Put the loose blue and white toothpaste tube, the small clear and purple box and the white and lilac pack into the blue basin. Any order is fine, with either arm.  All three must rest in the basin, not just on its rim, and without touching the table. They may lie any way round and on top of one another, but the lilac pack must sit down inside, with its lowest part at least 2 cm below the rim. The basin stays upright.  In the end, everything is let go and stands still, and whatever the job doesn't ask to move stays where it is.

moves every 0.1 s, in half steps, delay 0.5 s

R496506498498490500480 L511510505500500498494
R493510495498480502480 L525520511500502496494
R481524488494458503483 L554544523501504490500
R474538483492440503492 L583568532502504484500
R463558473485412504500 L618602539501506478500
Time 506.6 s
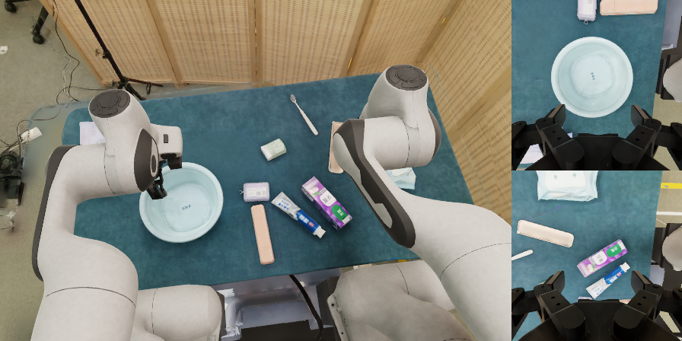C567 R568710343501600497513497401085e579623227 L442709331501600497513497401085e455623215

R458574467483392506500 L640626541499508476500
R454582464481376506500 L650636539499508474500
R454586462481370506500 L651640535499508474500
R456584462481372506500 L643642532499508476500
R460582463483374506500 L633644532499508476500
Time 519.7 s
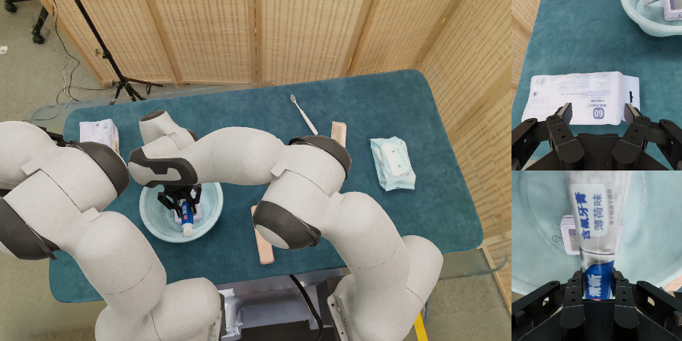C567 R447766324514584447598496520030e522648302 L355748365544587524520517403069e422637297

R473520493493504505490 L480506518
R475520493495504505490 L485496510
R482516498496504503490 L489492507
R490508499 L489494505
R496502503 L492496503
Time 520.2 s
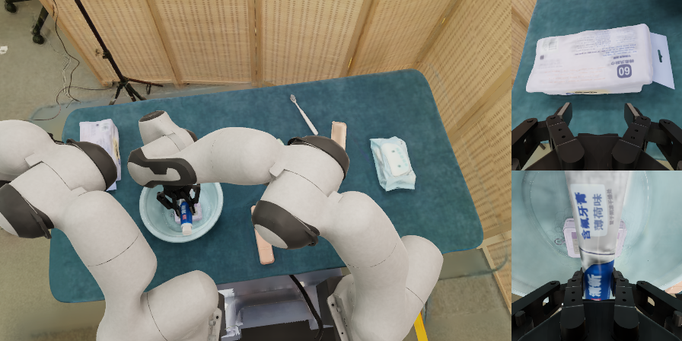C567 R446766325513584447598497520030e522649302 L343761372546586522518516403069e409654306

R501502504 L494498503
R504502502 L496500501
R506502503
R506502503
R506502503
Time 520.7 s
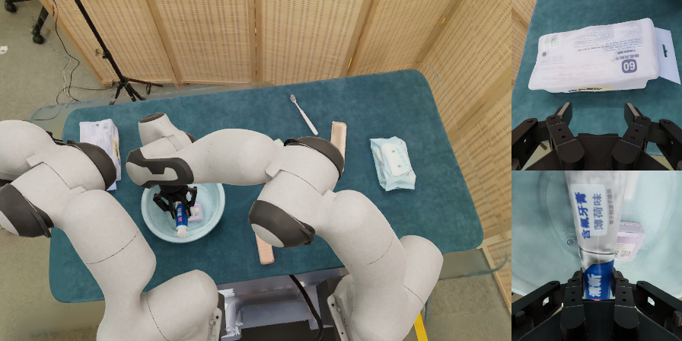C567 R442768323510583445598499518030e520652303 L342761374546586523517517403069e408656307

R506502501
R504500500
hold
hold
hold
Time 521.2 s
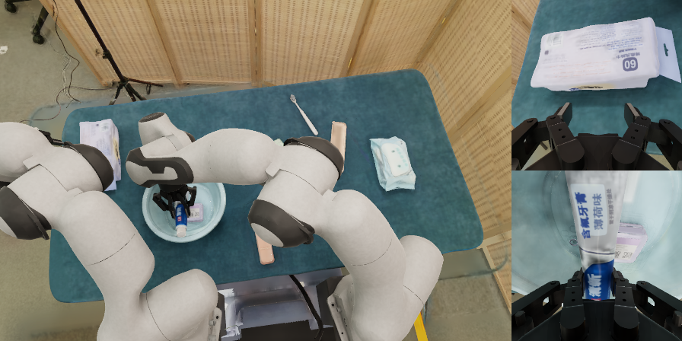C567 R442768324510583444598500517030e520652303 L341761374547585524518517403069e407657306

hold
hold
R500496498
R500496498
R500496498502498500530
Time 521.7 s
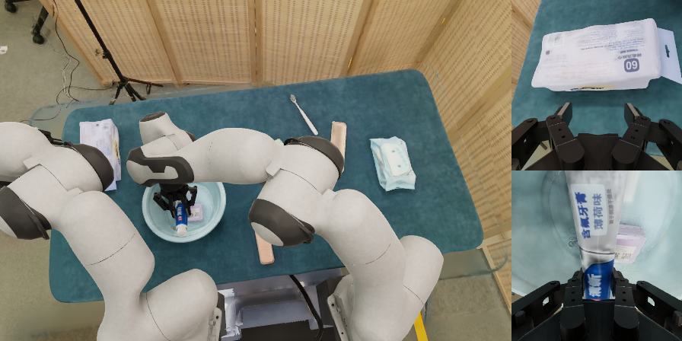C567 R442769324510582444599500517030e520652303 L341761374547585524519517403069e407657306

R500494498502498500530
R500494498502498500530
R502494498502498500522
R501480504502500500513
R499468508
R492440515
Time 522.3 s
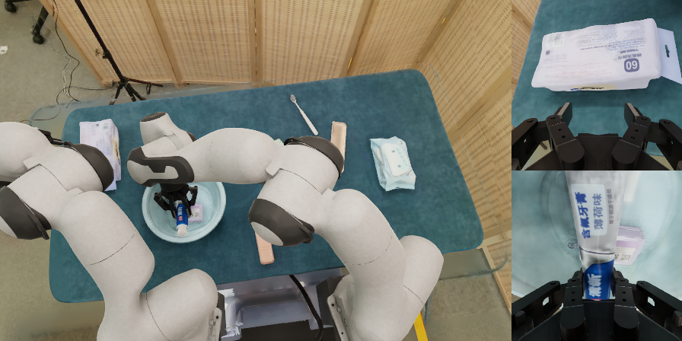C567 R442769324510582444598500518038e520652303 L341761374547585524519517403069e407657306

R487416521502504500500
R469402543506524503500
R452396563509542507500
R429420588514572516500
R408446608519594525500
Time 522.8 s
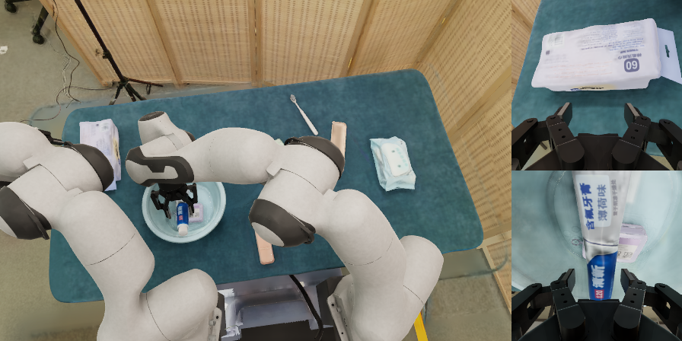C567 R441767324509583445598501518059e521651303 L341761374547585524519517403069e407657306

R399476617522608531500
R404498613522614531500
R406508613522620531500
R404510613522626533500
R401512615522624533500
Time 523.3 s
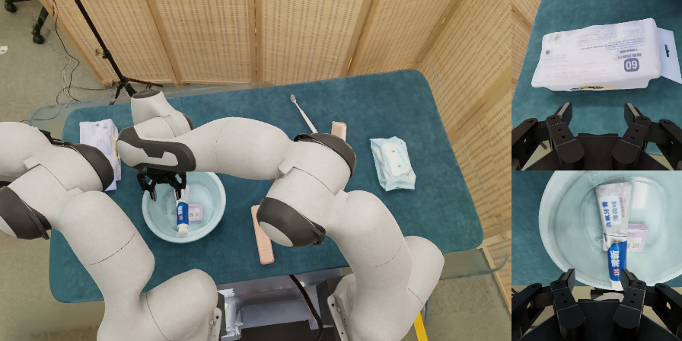C567 R431750335493587451600508499059e524646302 L341761374547585524519517403069e407657306

R399518617522622535500
R406538613519604528500
R406554611515588526500
R417566599510560519500
R427570590508540515500
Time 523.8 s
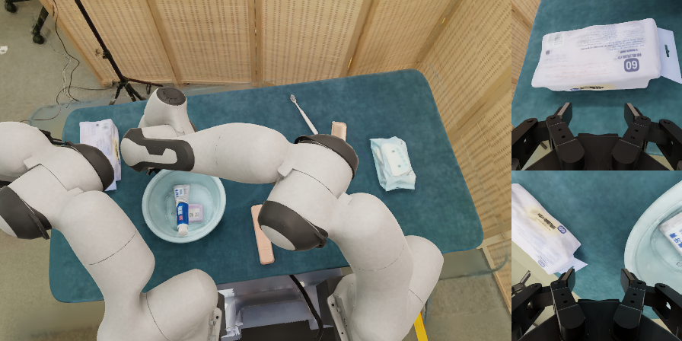C567 R409747359449586490571535439059e523646300 L341761374547585524518517403069e407657306

R445560572505524511500
R460546562503516508500
R472526545503510506500
R480514530501508506500
R485506520500506504500
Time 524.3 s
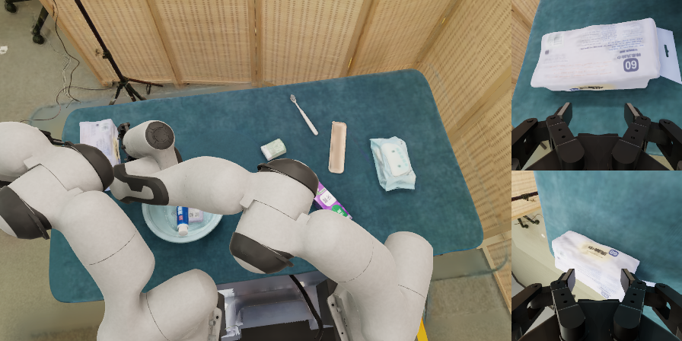C567 R394752375443577529525550417059e510660294 L341761374547585523518517403069e407657306

R492506517500506504500
R496508518498506502500
R500512516498506502500
R500512514498506502500
R499512508
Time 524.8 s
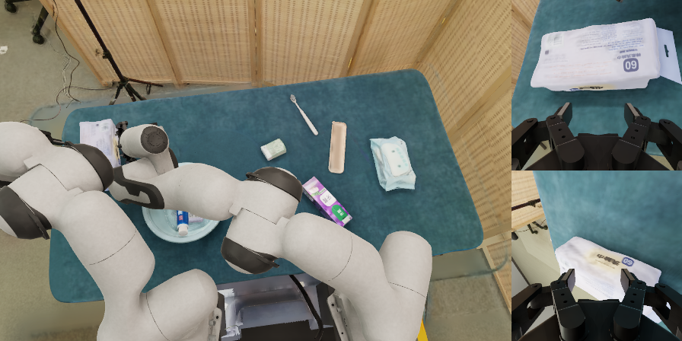C567 R389758381443574534519553417059e504673295 L341761374547585523518517403069e407657306

R498506504
hold
hold
R500496500
R502496498
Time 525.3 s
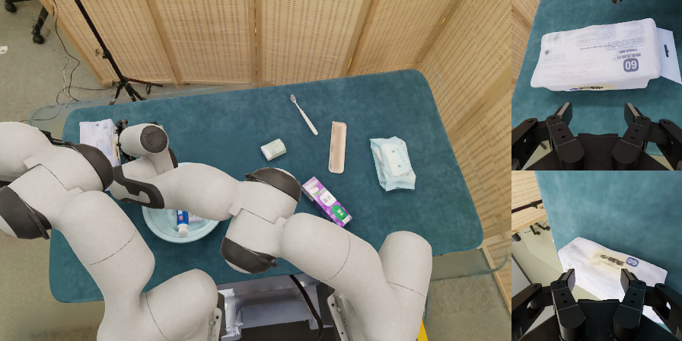C567 R388759383443574536516553417059e504674295 L341761374547585523518517403069e407657306

R504498499
R504500499
R504500499
R504500499
R504500499
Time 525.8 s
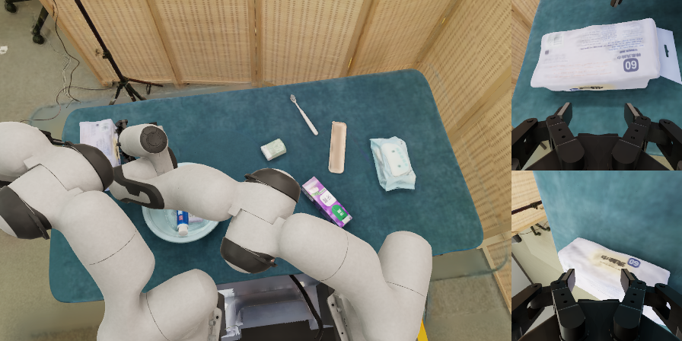C567 R387759383442573536515553417059e504676296 L341761374547585523518517403069e407657306

R502500498
R500514498500500498481 L503514504500500500516
R496530498500500498481 L507530509500500500516
R488562499500500500484 L516562514500500500513
R478590499502500500494 L522592521
R468590500 L527594523
R460580501 L527584523
R453548502 L528552522
R451520504505500505500 L526524519506500501500
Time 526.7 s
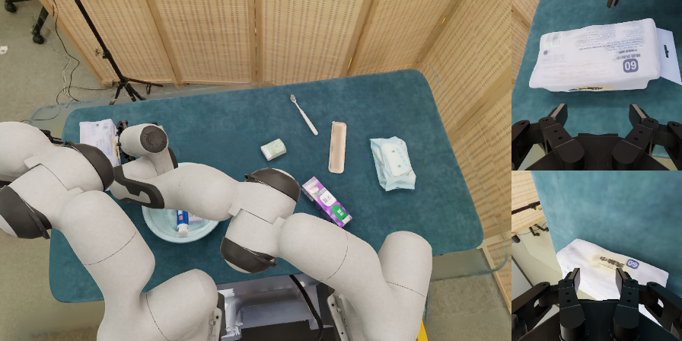C567 R388761383443574535516552416043e503677296 L342763374547585523518516403083e407657307

R449504504 L526506519508500501500
R448496500 L528498520508500501500
R454498496 L528494516508500501500
R460502497 L527492513508498499500
R470502498 L521490513508498499500
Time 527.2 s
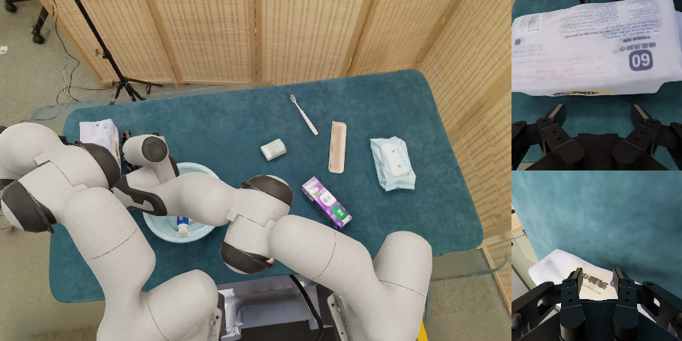C567 R385775382444575535516551415040e501689297 L347776375547586520518513402085e407662310

R476500497 L519488510508498497500
R481486494 L521474509508500497500
R485472492 L523460507509500495500
R491444489 L528434505509500495500
R494418485 L532410502507500495500
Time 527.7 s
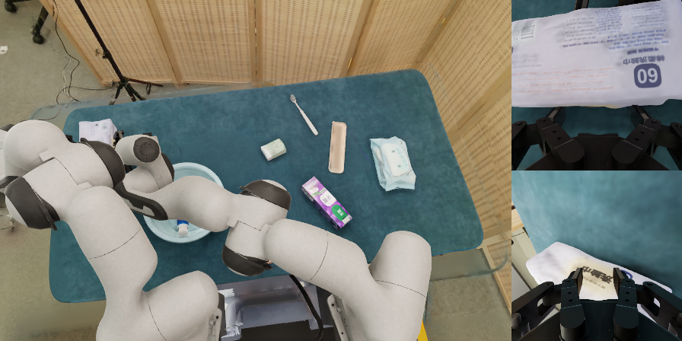C567 R380774382444575535516551416040e501696297 L350778377545587520517513402085e410661311

R502386480 L539382497507502495500
R511364473 L545364491503502494500
R516366470 L550366488501500492500
R520376468 L554376484501500490500
R520408468 L554410484499500490500
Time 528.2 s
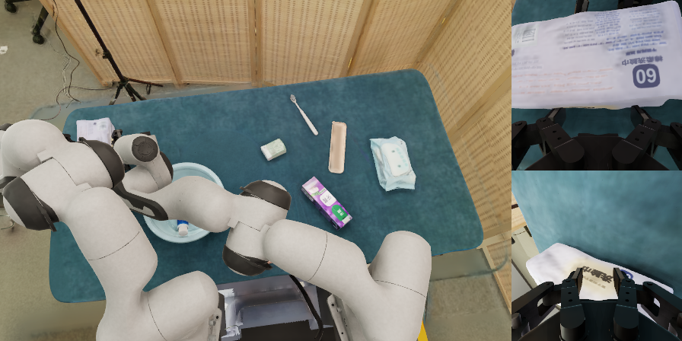C567 R379772383443574535515552416040e501696297 L350774377544587522518515403085e411658310

R520436468501496494500 L552440486499502490500
R516466472501496494500 L547468492497502490500
R509482477 L543486495497502490500
R505490478 L539492497499502490500
R500490480 L534492498499502492500
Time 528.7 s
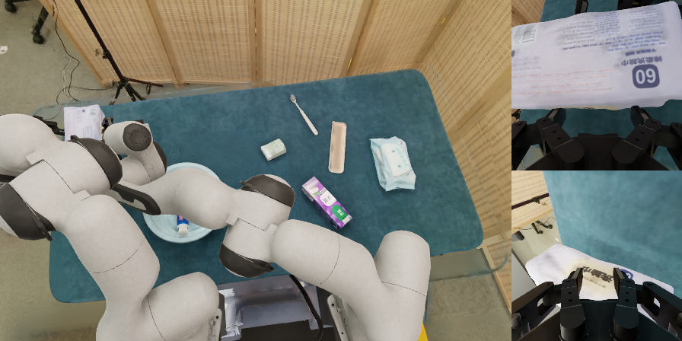C567 R379751383442573536513553416040e502681294 L350753376542587524518518403085e415647304

R498488482 L532490500499502492500
R498486482504496499500 L532488502499502492500
R496486483 L530488502499500492500
R494488485 L526488503501500494500
R492490485 L524490503
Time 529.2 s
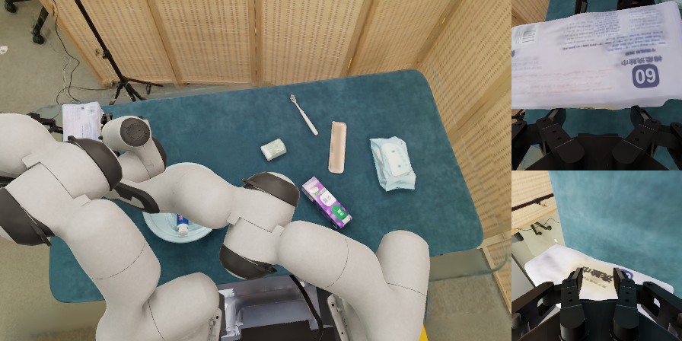C567 R381747381443574535514551415040e503674292 L353749375543587524518517403085e417643301

R492492487 L522492505
R490494487 L522492505
R489494489 L519494506
R489494489 L519494506
R489494489 L519494506
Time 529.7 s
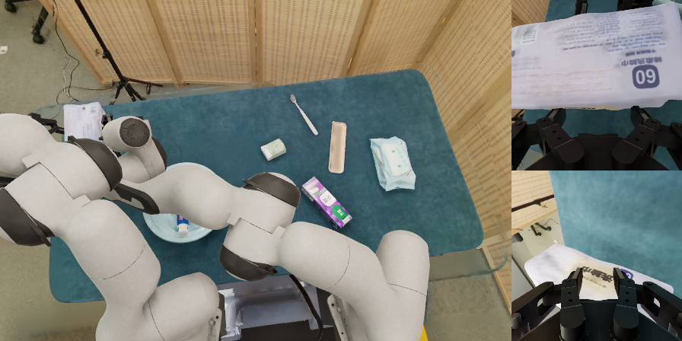C567 R382746381444575536515552416040e503672292 L354748375545586523518517403085e417642301

R489494489 L519494506
R487494488 L519494506
R487494488 L517494506
R487494488 L517494506
R487494488 L517494506
R487494488 L517494506
R487494488 L517494506
R494494483 L530494500499502496500
R499492476500498502500 L543492495
R525486459496498501500 L567486478493500495500
R547480445492498501500 L589480463491500495500
R578474421486496502500 L622474440485502494500
R604466404482496502500 L646468423483502492500
R627460387477496503500 L669464406481502492500
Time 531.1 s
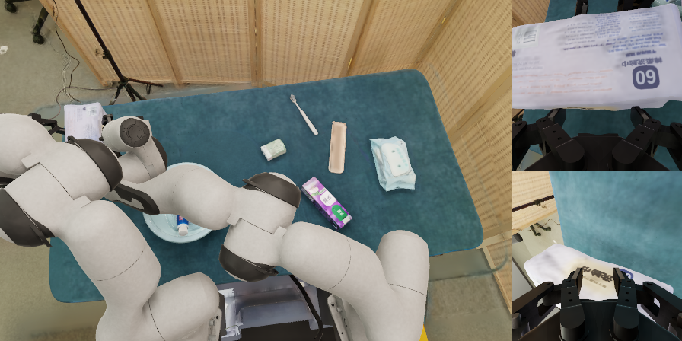C567 R383746380444575536515551416040e504670291 L355748374545586523518516403085e418641300

R644456377473496503500 L686460396479502489500
R648454373473496503500 L690460392481502490500
R650452375476498501500 L692460395481500490500
R646452377476498501500 L688460396483500492500
R642452378476498501500 L684460400483500492500
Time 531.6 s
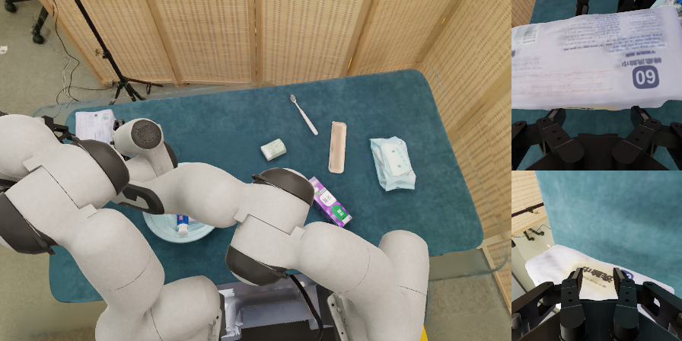C567 R397744371447579530516544412040e512654287 L369746364546588513518505402085e425633293

R635454382475498503500 L677462401483500494500
R631456387475496503500 L673464404485498494500
R615472397479496504500 L655480416487498494500
R598486407481498504500 L640496426490498497500
R570518424485498504500 L612528443494498497500
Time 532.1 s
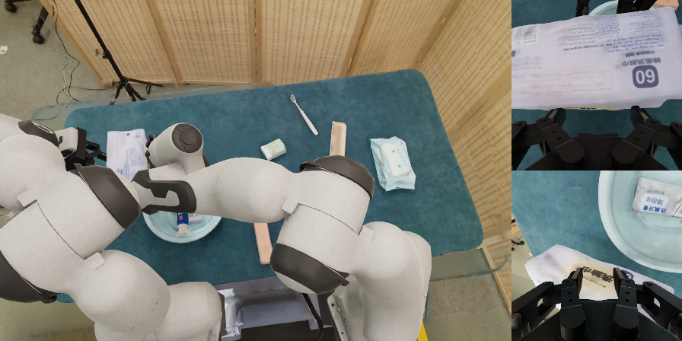C567 R426740352449585517517529406040e532631282 L398741345550587498518487402085e436621274

R548546437489498505500 L588558456
R519566458493498505500 L561578475
R499578474497498506500 L541588491
R483568492 L525578509
R472560501 L514570518
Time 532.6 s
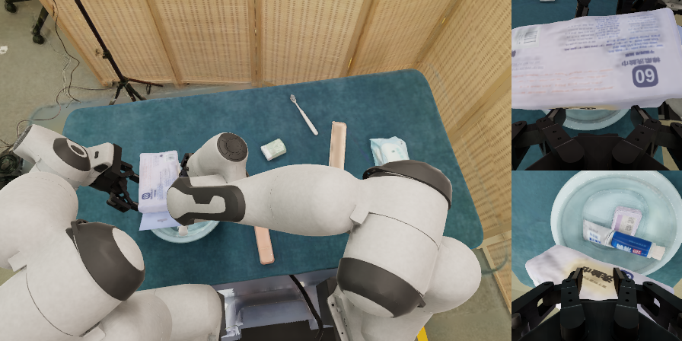C567 R449738336451587506517517403040e550620276 L421739329553584488517475405085e441616255

R463540508 L505550525
R456524511 L498534530
R462512515501502506500 L486522531
R470506516501502506500 L478516528
R478506515 L473516525
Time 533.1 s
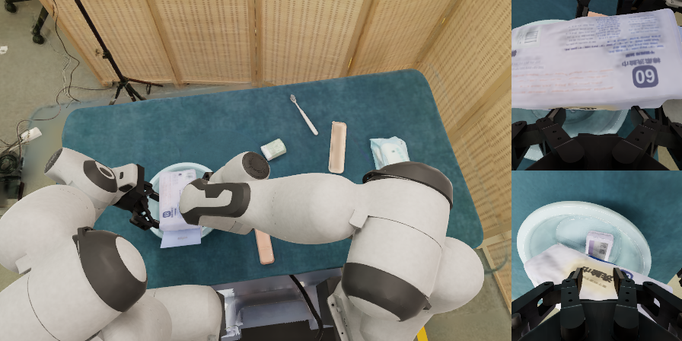C567 R460751327451587502518512403040e550620275 L432752320553584486517473405085e441616254

R484506516 L465516524
R494504517 L455514521
R504500519 L445510518
R514480520 L436488516
R526460521 L428466515
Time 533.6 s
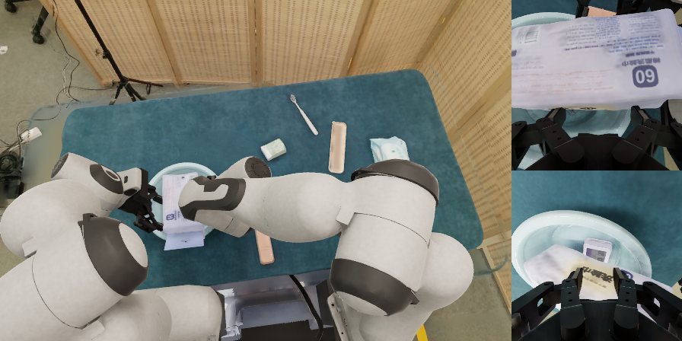C567 R461755327451587502519513403040e547621276 L432756320553584486517474405085e441616258

R532426518 L421432517
R538396515 L421404517
R537382511498504504500 L432388516503496504500
R538378505496506503500 L440382517503494504500
R534402502496506503500 L450404516503494506500
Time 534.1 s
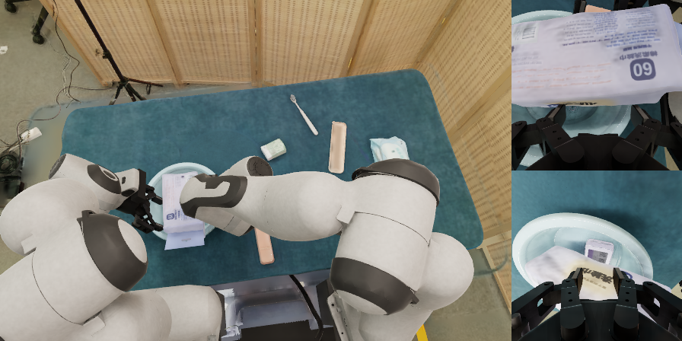C567 R461755328450587503519514403040e548621276 L431756320554583486516473405085e441616258

R530428502496506501500 L456428515503492506500
R526460503496506501500 L460458513503492506500
R520484504496506500500 L464478512503494506500
R515498508496506500500 L464490512501494506500
R511502509496506498500 L464494512501494506500
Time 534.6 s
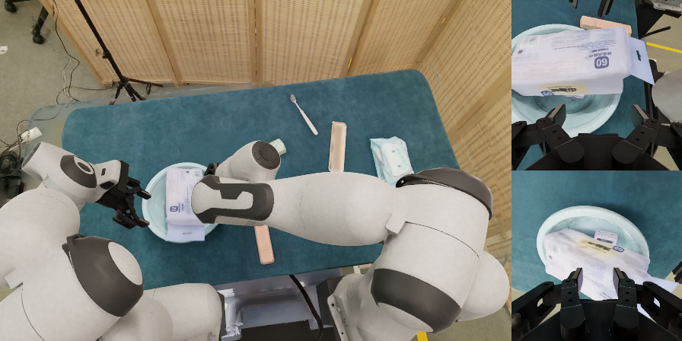C567 R464739330449586503521515403040e561617271 L424741319555582485514473405085e441616250

R509500511498506498500 L464494514501494506500
R506498513 L464494514501494506500
R507498511 L466496514501494506500
R503498506 L474498511500496504500
R500496502 L485502508
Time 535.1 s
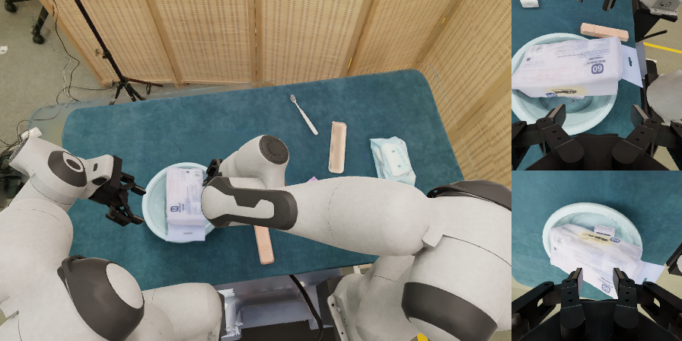C567 R467732329448586502520515403040e569615266 L423734320555583486514474404085e442616243

R498496500 L493506505
R496496498 L500508504
R496496500 L502506502
L502504502
hold
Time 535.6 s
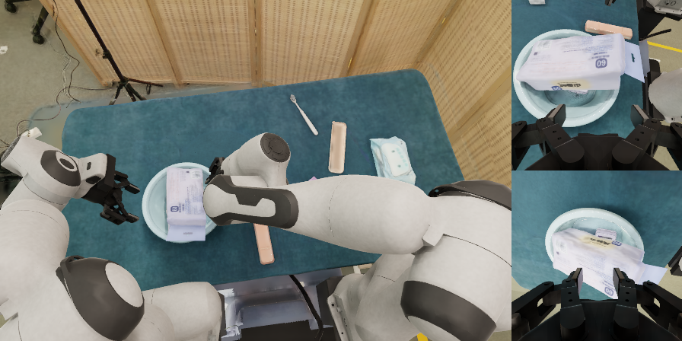C567 R468732331449586503518514403040e569615266 L419733321553584488517476405085e442616244

hold
hold
hold
hold
hold
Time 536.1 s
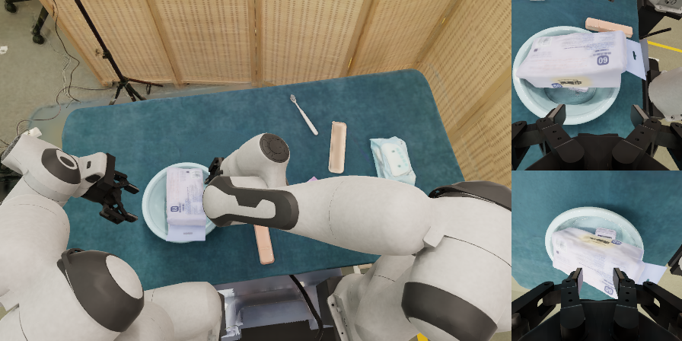C567 R468732330449586503518514403040e569615266 L419734321553584487517474405085e442616246

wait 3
R500500500500500502540
R500500500500500502540
R500500500500500502540
R500500500500500502533
R500500500500500502524
R500500500500500502515
R500500500500500502507
hold
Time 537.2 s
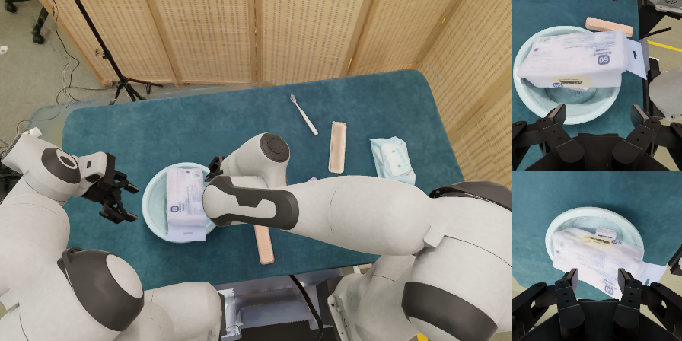C567 R468732331449586503518514403057e569615266 L418734321553584487517474405085e442616246

hold
hold
hold
hold
hold
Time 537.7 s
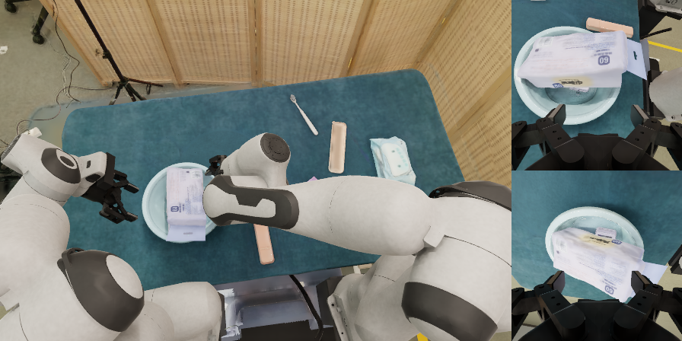C567 R468732331449586503517514402085e569615266 L418734321553584487517474405085e442616246

hold
hold
hold
hold
hold
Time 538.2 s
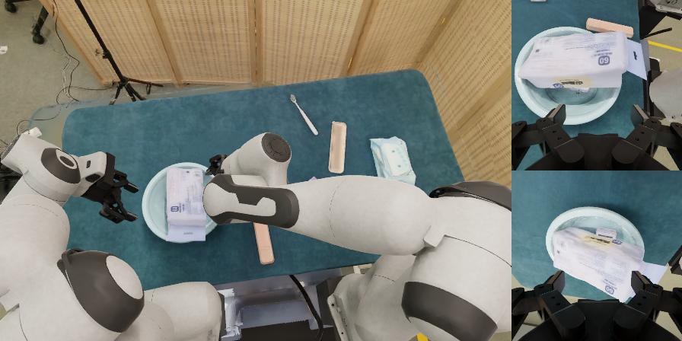C567 R468732331448586503517514403085e569615266 L419734321553584487517475405085e442616246

hold
hold
hold
hold
hold
hold
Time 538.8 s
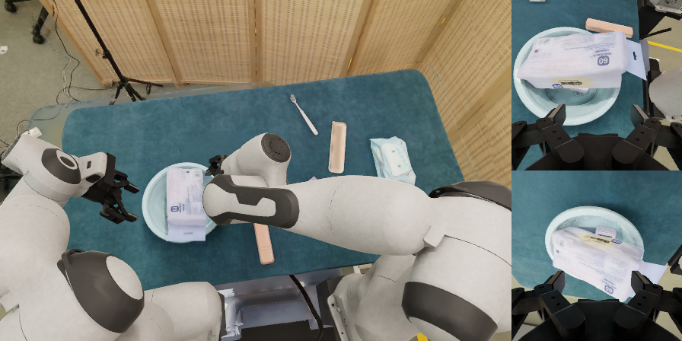C567 R468732331448586503518514403085e569615266 L419734321553584487517475405085e442616245

hold
hold
hold
hold
hold
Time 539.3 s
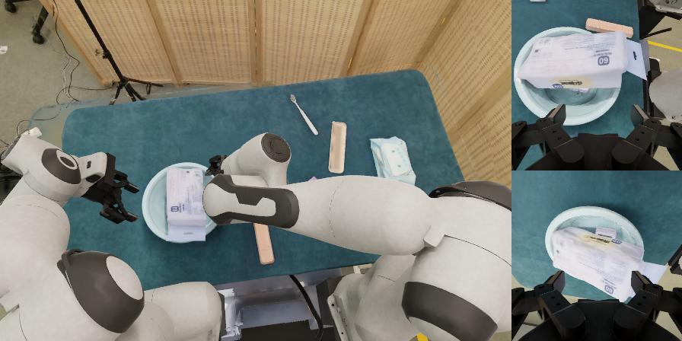C567 R468732331448586503518514403085e569615266 L419734321553584487517475405085e442616245

done
